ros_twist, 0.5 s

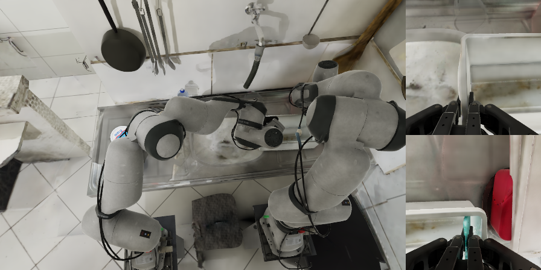R 446 -573 133, -14 -20 -97, -8 -97 21, 7. L 395 -286 96, 45 -13 -88, -14 -99 8, 14. Camera -104 36 1135, 47 -3 -88, -11 -99 -2

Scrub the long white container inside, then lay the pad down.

right_twist: {linear: {x: -0.024, y: 0.021, z: -0.005}, angular: {x: 0.02, y: 0.02, z: -0.04}}
right_gripper: {position: 0.000}
left_twist: {linear: {x: 0.000, y: 0.000, z: 0.000}, angular: {x: 0.00, y: 0.00, z: 0.00}}
left_gripper: {position: 0.000}
